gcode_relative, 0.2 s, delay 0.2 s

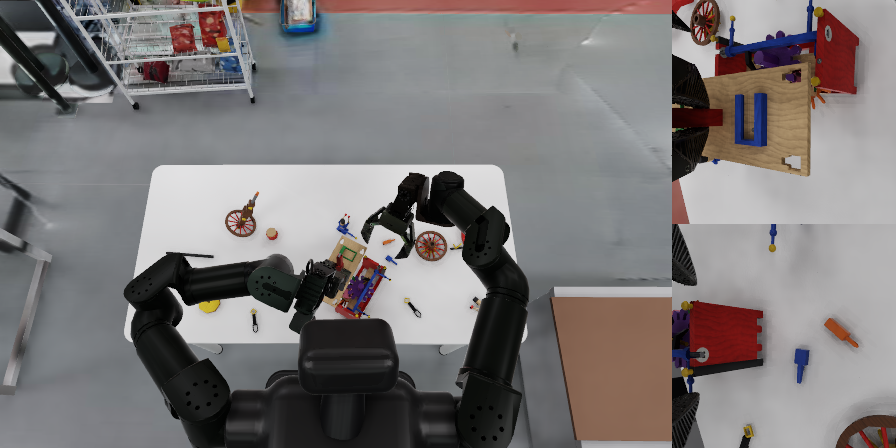R 432 -107 114, -43 26 -86, -51 -86 -1, 88. L 369 9 184, 47 -23 -85, 46 89 1, 16. Camera 29 1 1346, 37 1 -93, 1 -100 -1

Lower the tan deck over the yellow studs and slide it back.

T1 G91 G1 X-0.2 Y-0.4 Z-0.4 A0.0 B0.1 C0.0 S86.8
T2 G91 G1 X-1.7 Y-8.3 Z-3.7 A0.1 B-0.1 C-0.1 S0.0
